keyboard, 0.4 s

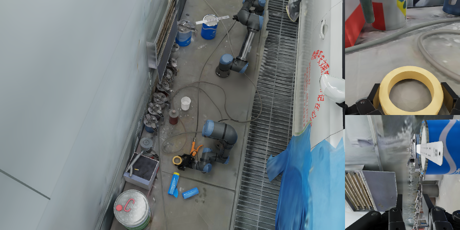R 668 2235 2249, -96 -2 -28, -2 100 -1, 28. L 85 2467 813, -81 47 36, 40 0 92, 80. Camera 2482, 2 89 45, 100 -2 0

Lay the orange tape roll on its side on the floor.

L> r1 s1 z7
